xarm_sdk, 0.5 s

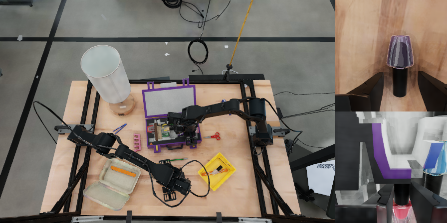R 47 -94 20, 0 0 -100, 99 12 0, 15. L -204 11 16, 1 -7 -100, -99 -16 0, 35. Camera -299 4 1055, 41 1 -91, 1 -100 -1
right.set_servo_cartesian([46.6, -94.0, 19.8, 179.9, 0.1, 96.8])
right.set_gripper_position(161)
left.set_servo_cartesian([-203.8, 11.4, 15.7, -180.0, -3.9, -80.6])
left.set_gripper_position(368)

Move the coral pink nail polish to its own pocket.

right.set_servo_cartesian([46.6, -94.0, 19.8, 179.9, 0.1, 96.9])
right.set_gripper_position(321)
left.set_servo_cartesian([-203.3, 11.8, 14.5, -179.9, -3.8, -80.2])
left.set_gripper_position(0)
